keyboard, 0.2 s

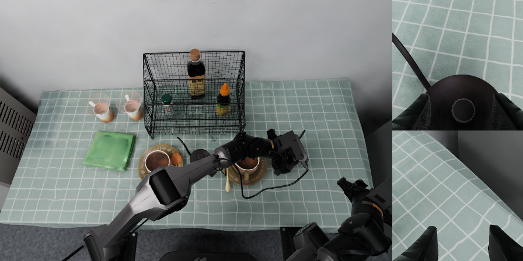R 426 670 137, 53 66 52, 70 0 -72, 36. L 273 759 277, 73 67 14, 19 0 -98, 42. Camera 873, -4 90 43, 100 5 0

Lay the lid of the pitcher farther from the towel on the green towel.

L> d1 f1 x1
